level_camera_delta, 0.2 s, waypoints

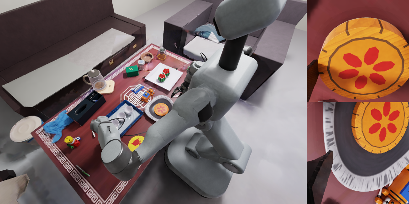R 176 886 645, -46 88 -15, -83 -48 -27, 72. L -359 990 308, -25 97 -2, 5 -1 -100, 82. Camera 1035, 0 83 56, 100 0 0

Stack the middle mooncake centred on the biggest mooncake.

R506500504500500500505 L530490520500509498486
